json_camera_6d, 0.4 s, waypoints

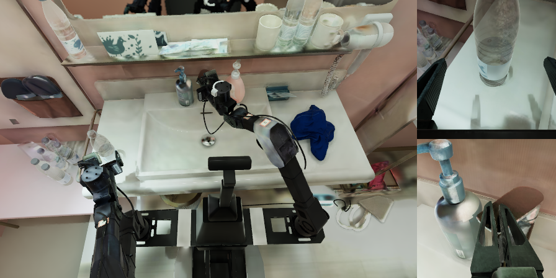R -30 -238 900, -48 -70 52, 87 -43 23, 6. L -378 73 792, -42 -55 72, 89 -39 22, 94. Camera 879, -1 -51 -86
{"right": {"position": [-0.030, -0.238, 0.900], "rotation": [-0.060, -0.571, -0.819, 0.873, -0.427, 0.234], "gripper": 0.006}, "left": {"position": [-0.378, 0.073, 0.792], "rotation": [-0.158, -0.737, -0.657, 0.894, -0.389, 0.221], "gripper": 0.094}}

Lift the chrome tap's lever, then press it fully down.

{"right": {"position": [-0.020, -0.230, 0.870], "rotation": [-0.073, -0.584, -0.808, 0.873, -0.429, 0.231], "gripper": 0.023}, "left": {"position": [-0.378, 0.073, 0.792], "rotation": [-0.158, -0.739, -0.655, 0.895, -0.388, 0.222], "gripper": 0.095}}
